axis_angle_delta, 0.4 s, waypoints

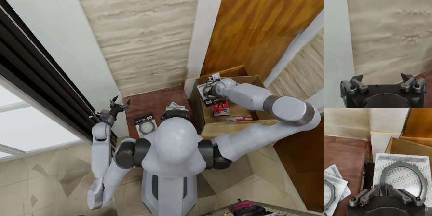R 447 -228 155, 42 14 -90, 38 -93 3, 13. L 415 324 155, 92 -27 -29, -27 -96 3, 90. Camera -176 34 1165, 45 2 -89, 2 -100 -2

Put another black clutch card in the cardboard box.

right position: 1.3 -15.9 -4.2; rotation: -0.05 0.00 -1.00 13.5; gripper: 0.0
